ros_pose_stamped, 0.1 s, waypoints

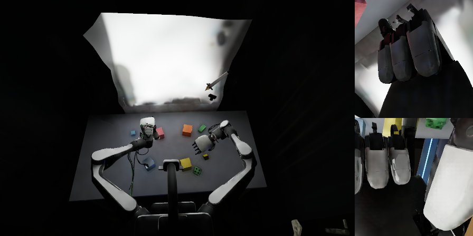R 380 -211 50, -41 -13 -90, 31 -95 0, 49, tips 39 112 70, 42 37 76, 26 76 4, 40 74 -8, 53 73 -26. L 524 109 87, 17 -64 -75, 97 25 0, 88, tips 31 -132 73, 32 -18 78, 20 -73 12, 33 -72 -2, 47 -71 -15. Camera -119 -6 1283, 53 -3 -85, -6 -100 0
right_pose: {position: {x: 0.3802, y: -0.2110, z: 0.0498}, orientation: {x: 0.964, y: 0.152, z: -0.217, w: 0.032}}
right_gripper: {position: 0.0491}
right_thumb: {thumb_x: 0.0385, thumb_y: 0.1121, thumb_z: 0.0702}
right_index: {index_x: 0.0424, index_y: 0.0374, index_z: 0.0765}
right_middle: {middle_x: 0.0260, middle_y: 0.0758, middle_z: 0.0042}
right_ring: {ring_x: 0.0397, ring_y: 0.0736, ring_z: -0.0083}
right_little: {little_x: 0.0530, little_y: 0.0731, little_z: -0.0261}
left_pose: {position: {x: 0.5238, y: 0.1086, z: 0.0866}, orientation: {x: 0.572, y: 0.740, z: -0.216, w: 0.279}}
left_gripper: {position: 0.0878}
left_thumb: {thumb_x: 0.0307, thumb_y: -0.1317, thumb_z: 0.0730}
left_index: {index_x: 0.0318, index_y: -0.0184, index_z: 0.0778}
left_middle: {middle_x: 0.0199, middle_y: -0.0727, middle_z: 0.0119}
left_ring: {ring_x: 0.0332, ring_y: -0.0717, ring_z: -0.0021}
left_little: {little_x: 0.0473, little_y: -0.0712, little_z: -0.0155}

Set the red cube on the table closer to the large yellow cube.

right_pose: {position: {x: 0.3812, y: -0.2150, z: 0.0513}, orientation: {x: 0.963, y: 0.152, z: -0.217, w: 0.035}}
right_gripper: {position: 0.0469}
right_thumb: {thumb_x: 0.0385, thumb_y: 0.1125, thumb_z: 0.0702}
right_index: {index_x: 0.0424, index_y: 0.0379, index_z: 0.0763}
left_pose: {position: {x: 0.5231, y: 0.1087, z: 0.0859}, orientation: {x: 0.574, y: 0.740, z: -0.215, w: 0.276}}
left_gripper: {position: 0.0937}
left_thumb: {thumb_x: 0.0308, thumb_y: -0.1315, thumb_z: 0.0730}
left_index: {index_x: 0.0318, index_y: -0.0185, index_z: 0.0778}
